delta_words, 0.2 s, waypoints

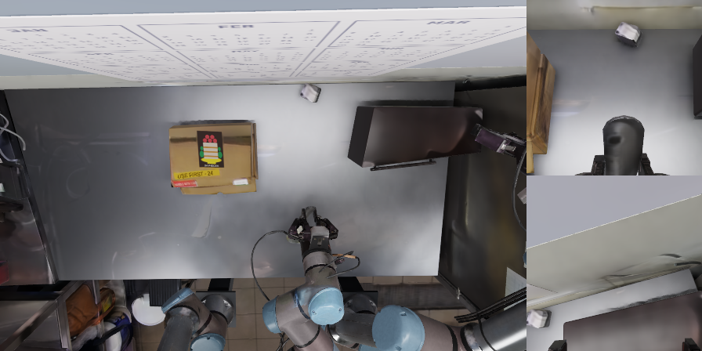R 504 719 -55, -11 95 30, 96 18 -22, 87. L 138 907 -304, 0 92 40, 100 0 -1, 28. Camera 1200, 0 98 -20, 100 0 0

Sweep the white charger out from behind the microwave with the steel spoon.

R right 0 L left 1 down 88 away 81 tipnear 22 close 27
